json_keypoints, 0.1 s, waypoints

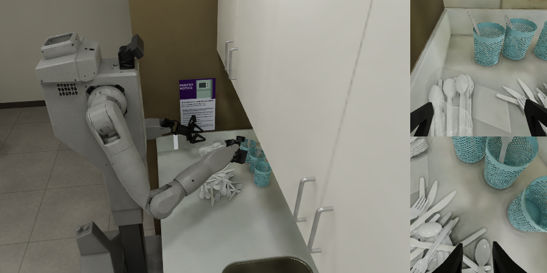R 605 -24 172, 33 53 -78, 86 -51 2, 28. L 449 233 171, 93 -2 -37, -2 -100 1, 89. Camera 201 -1470 1340, 13 82 -56, 99 -15 0
{"right": {"points": [565.5, -86.7, 265.5, 584.5, -11.4, 171.0, 626.1, -35.9, 172.1]}, "left": {"points": [337.9, 235.5, 216.1, 448.2, 178.1, 172.1, 450.3, 287.6, 170.8]}}

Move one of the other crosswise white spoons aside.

{"right": {"points": [566.4, -91.7, 267.7, 585.3, -19.3, 170.8, 626.8, -44.4, 172.3]}, "left": {"points": [338.2, 237.5, 218.2, 448.5, 180.2, 174.2, 450.6, 289.5, 172.9]}}
